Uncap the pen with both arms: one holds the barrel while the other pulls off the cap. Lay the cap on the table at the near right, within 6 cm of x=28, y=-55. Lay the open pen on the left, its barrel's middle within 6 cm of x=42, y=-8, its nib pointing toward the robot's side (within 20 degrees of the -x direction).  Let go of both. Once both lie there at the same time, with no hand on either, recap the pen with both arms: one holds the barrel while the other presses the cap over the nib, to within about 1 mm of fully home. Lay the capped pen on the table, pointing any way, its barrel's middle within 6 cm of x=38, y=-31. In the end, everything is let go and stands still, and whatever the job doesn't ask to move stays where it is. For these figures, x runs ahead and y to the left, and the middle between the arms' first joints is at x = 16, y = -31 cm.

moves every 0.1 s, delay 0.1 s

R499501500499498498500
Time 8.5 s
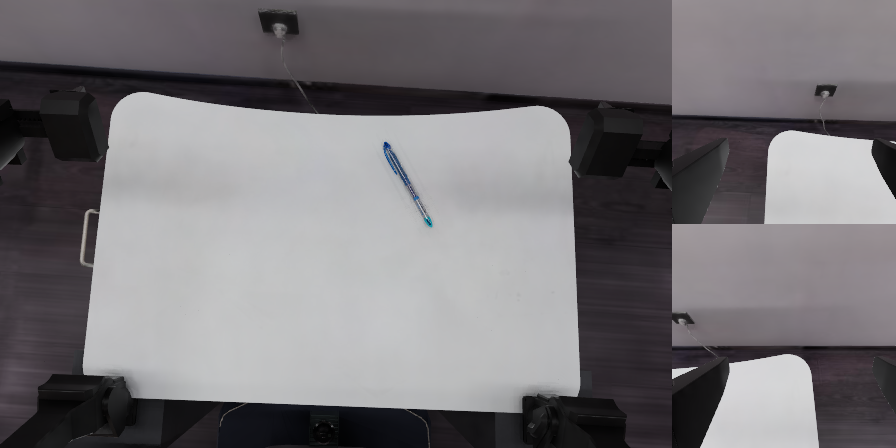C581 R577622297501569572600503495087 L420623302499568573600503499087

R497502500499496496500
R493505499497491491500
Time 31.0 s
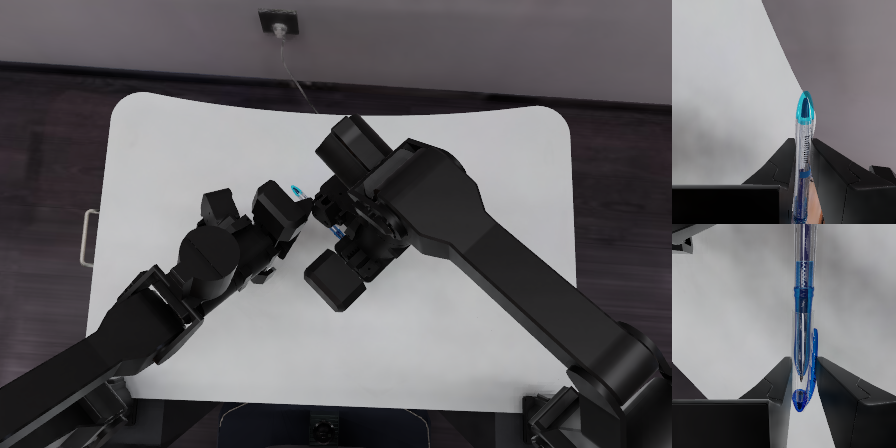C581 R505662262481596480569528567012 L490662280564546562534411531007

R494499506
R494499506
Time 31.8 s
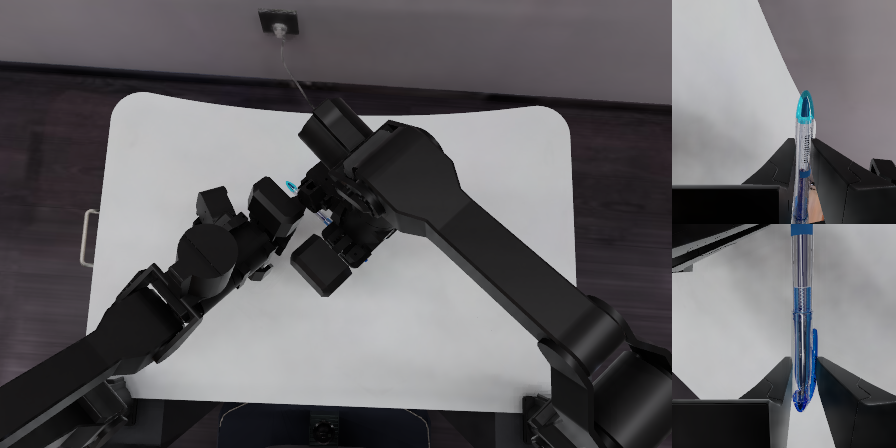C581 R502663265483596478569528566012 L488662281561546564534411531007

R497498503 L503500497
R498498502 L504500497
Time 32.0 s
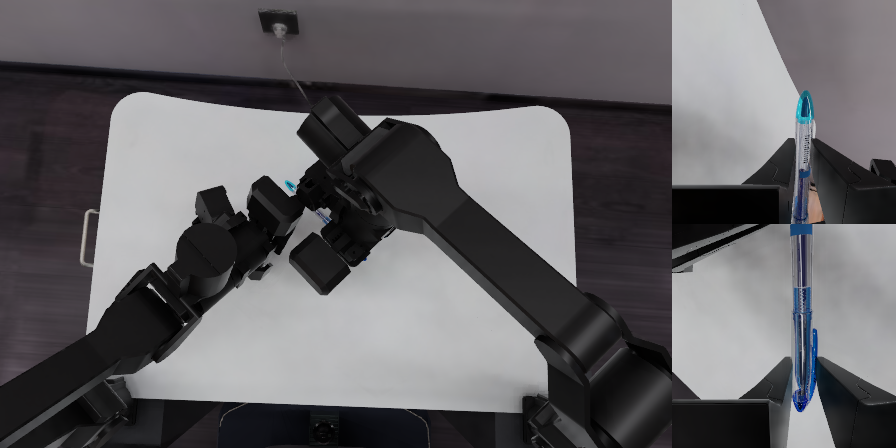C581 R502663266483596478570527566011 L488662282561546564534411531007

R500499499 L503500497
R502499497 L503500497
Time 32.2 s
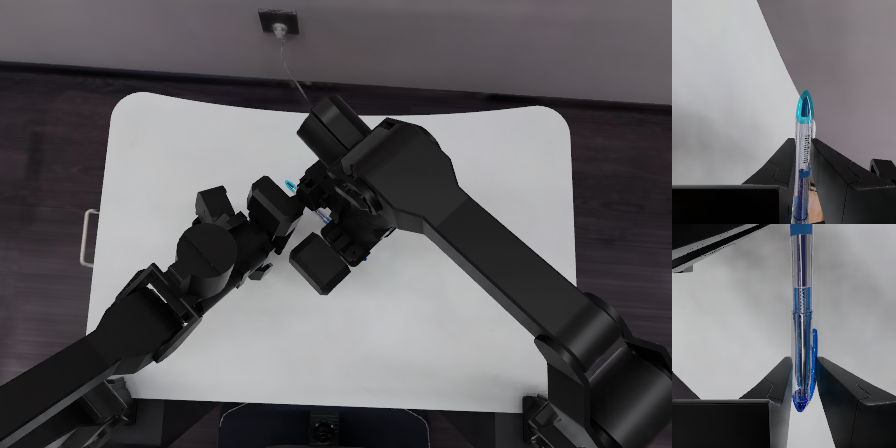C581 R502663265483596478570527566011 L488662282561546564534411531007

R504499496 L503500497
R505499495 L502500498
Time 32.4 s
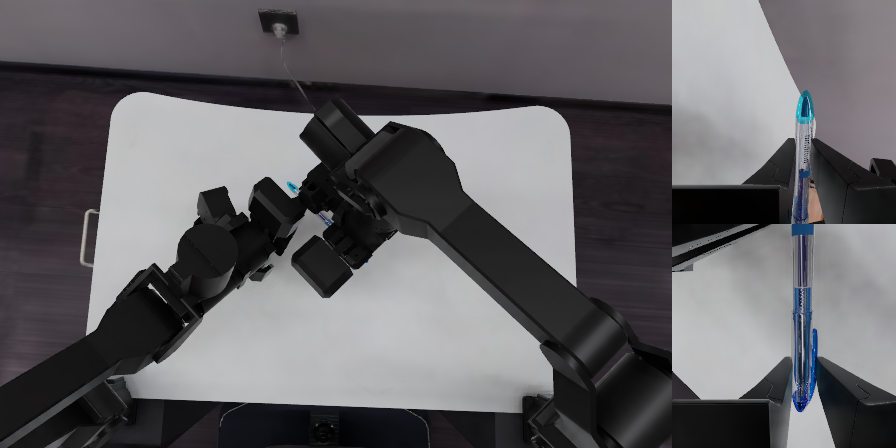C581 R503663265482596479569528567011 L489662281562546563534411531007

R504500496 L501500498
R503500496
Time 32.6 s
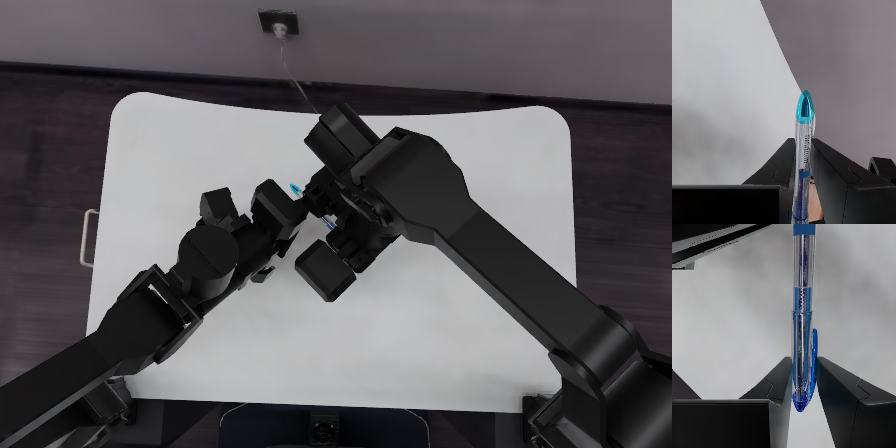C581 R503663264481596479569528567011 L490662280564546562534411531007

R502500498
hold
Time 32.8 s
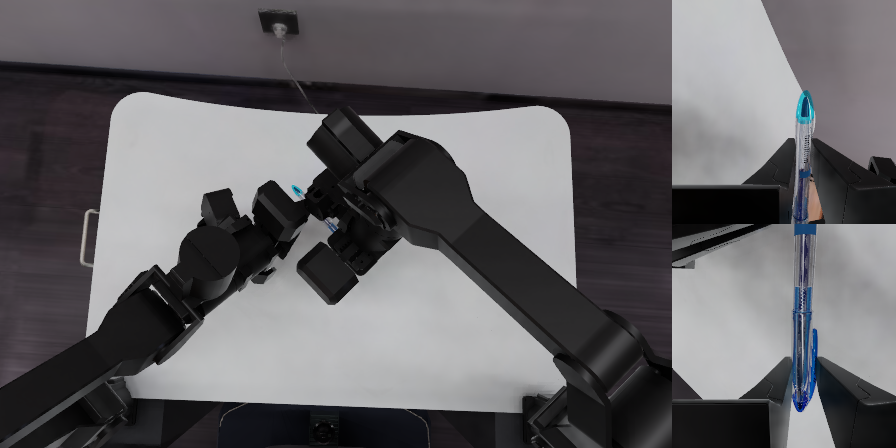C581 R504662263481596480569528567011 L490662280564546561534411531007

hold
hold
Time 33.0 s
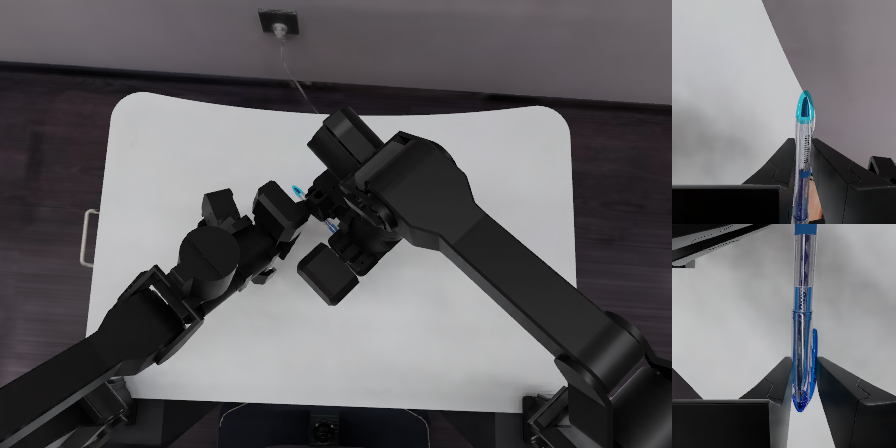C581 R504662263481596480569528567011 L490662280564546561534411531007

L499501500500500500538
L500500500500500500538
L500500501500500500531
